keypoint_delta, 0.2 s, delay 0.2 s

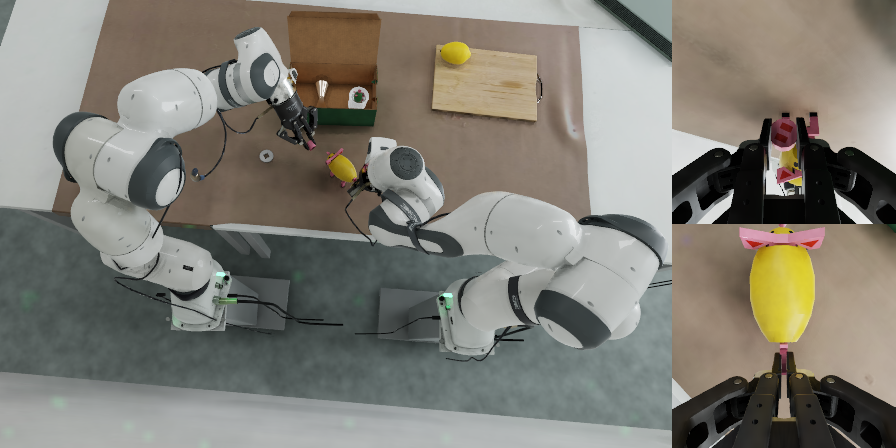R 77 1106 419, -22 95 23, 74 0 68, 7. L -68 1108 543, 39 82 -43, 75 0 67, 22. Camera 1182, 1 97 26, 100 -1 0

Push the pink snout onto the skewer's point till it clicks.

R500500500506500505496500496 L513514514503478467536478495
